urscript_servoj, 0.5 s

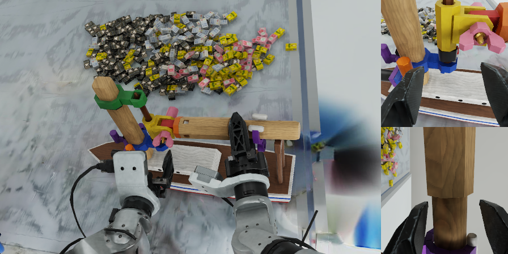R joints -30 -34 69 11 -30 41 -43, 357 -115 181, 98 20 9, -11 9 99, 49. L joints -14 16 -49 2 -24 2 52, 320 43 139, 97 4 -26, 4 -100 -1, 53. Camera 0 -198 717, 53 25 -81, 14 -97 -21
servoj([-0.5251, -0.5960, 1.2063, 0.1908, -0.5155, 0.7148, -0.7550]) # right
rq_move(103) # right
servoj([-0.2523, 0.2705, -0.8563, 0.0323, -0.4154, 0.0353, 0.9116]) # left
rq_move(91) # left

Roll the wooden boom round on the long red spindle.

servoj([-0.5120, -0.5509, 1.2079, 0.3021, -0.5303, 0.6741, -0.8565]) # right
rq_move(101) # right
rq_move(89) # left
